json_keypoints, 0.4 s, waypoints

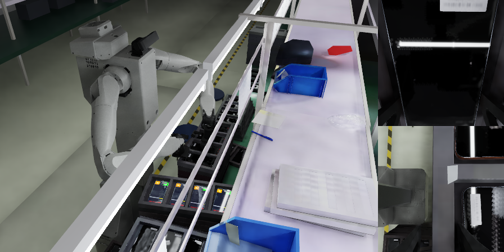R 337 -31 349, -4 48 -88, 100 4 -2, 39. L 455 92 351, 0 0 -100, -4 100 0, 85. Camera 921 -1433 1603, -30 77 -56, 93 36 0
{"right": {"points": [341.3, -88.8, 454.0, 307.4, -32.5, 349.3, 366.5, -30.4, 348.1]}, "left": {"points": [455.8, 91.3, 470.8, 453.3, 144.3, 351.0, 457.5, 39.3, 350.6]}}

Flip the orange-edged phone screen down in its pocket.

{"right": {"points": [346.5, -102.0, 458.0, 314.8, -46.5, 352.0, 375.4, -45.1, 352.0]}, "left": {"points": [455.6, 91.4, 470.8, 453.3, 145.2, 351.0, 457.5, 38.4, 350.6]}}
